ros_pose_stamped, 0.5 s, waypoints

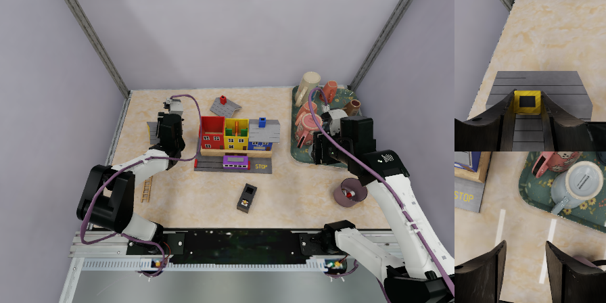R 256 -259 211, 69 13 -71, 18 -98 0, 43. L 424 304 153, 87 43 -26, 29 -85 -44, 24. Camera -110 21 863, 50 3 -87, 0 -100 -3
right_pose: {position: {x: 0.2557, y: -0.2591, z: 0.2113}, orientation: {x: -0.922, y: -0.082, z: -0.378, w: 0.036}}
right_gripper: {position: 0.0426}
left_pose: {position: {x: 0.4245, y: 0.3040, z: 0.1531}, orientation: {x: -0.793, y: 0.004, z: -0.545, w: 0.271}}
left_gripper: {position: 0.0240}

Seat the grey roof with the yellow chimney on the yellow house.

right_pose: {position: {x: 0.2555, y: -0.2596, z: 0.2115}, orientation: {x: -0.921, y: -0.085, z: -0.378, w: 0.036}}
right_gripper: {position: 0.0420}
left_pose: {position: {x: 0.4843, y: 0.2159, z: 0.2899}, orientation: {x: -0.783, y: -0.040, z: -0.616, w: 0.073}}
left_gripper: {position: 0.0000}
